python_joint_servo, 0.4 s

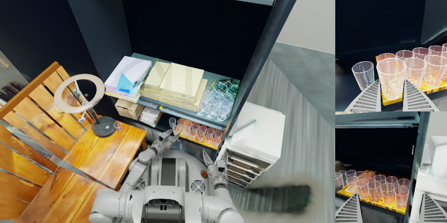R joints -143 5 9 -166 4 -25 7, 358 -268 169, 93 -2 -36, -2 -100 2, 118. L joints 84 14 20 -125 -2 38 -13, 537 -39 60, 76 -54 -37, -58 -81 -1, 43. Camera -125 -29 1279, 56 4 -82, 5 -100 -1
right.servo_j([-2.489, 0.087, 0.157, -2.904, 0.062, -0.433, 0.114])
right.gripper.move(0.118)
left.servo_j([1.465, 0.240, 0.358, -2.179, -0.042, 0.661, -0.222])
left.gripper.move(0.043)

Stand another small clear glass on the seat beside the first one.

left.servo_j([1.471, 0.243, 0.353, -2.183, -0.050, 0.663, -0.227])
left.gripper.move(0.039)
